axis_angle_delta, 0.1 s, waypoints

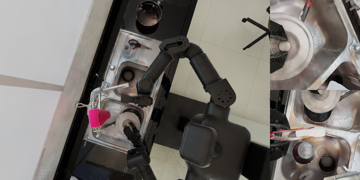R 328 -112 351, 0 -2 -100, 21 -98 2, 26. L 366 102 197, 45 -29 -85, -56 -83 -1, 27. Camera 374 -100 1532, 2 -5 -100, -95 -30 0

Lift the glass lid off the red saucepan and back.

right position: 1.3 -10.0 0.4; rotation: -0.31 -0.39 0.87 2.3; gripper: 0.0
left position: -0.7 -3.3 -6.6; rotation: -0.17 0.46 -0.87 1.0; gripper: 0.0
